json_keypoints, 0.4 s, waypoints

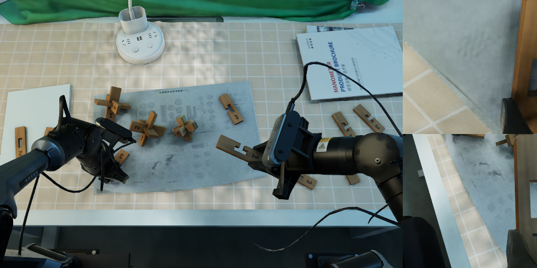R 191 -101 240, 21 66 -72, 95 -32 -2, 25. L 215 229 33, -4 1 -100, -50 -87 1, 25. Camera -21 -4 855, 38 1 -92, 2 -100 0
{"right": {"points": [165.8, -179.5, 327.1, 169.7, -93.5, 240.6, 212.0, -107.8, 239.9]}, "left": {"points": [219.8, 228.4, 152.7, 204.0, 210.1, 33.1, 226.2, 248.8, 32.6]}}

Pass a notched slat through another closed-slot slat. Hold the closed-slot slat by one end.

{"right": {"points": [165.7, -179.5, 327.0, 181.3, -97.5, 240.3, 200.2, -103.8, 239.9]}, "left": {"points": [219.3, 228.2, 142.7, 209.9, 220.8, 22.9, 219.9, 238.1, 22.7]}}
